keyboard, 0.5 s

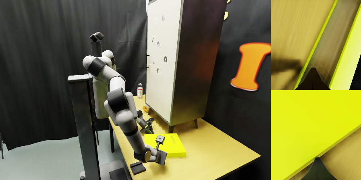R 155 644 605, 46 66 60, 83 -8 -55, 0. L 134 647 802, 68 53 -51, 43 -85 -32, 0. Camera 672, 0 34 94, 100 0 0

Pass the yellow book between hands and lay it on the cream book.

R> d2 s7 k1 e1 L> a4 f3 w10
